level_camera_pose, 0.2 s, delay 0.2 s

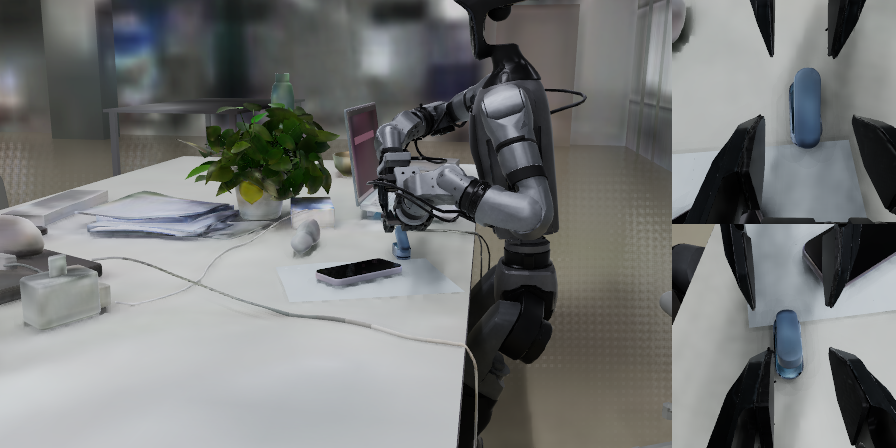R 123 285 1391, 6 77 -64, -100 0 -8, 34. L 131 306 1338, -9 56 82, 99 -2 12, 56. Camera 373, 0 22 98, 100 0 0
R531571598506577436400500492034 L533576585491556582599498512056

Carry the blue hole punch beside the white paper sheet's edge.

R530571599505575435400501493008 L533587589491561579599498513049
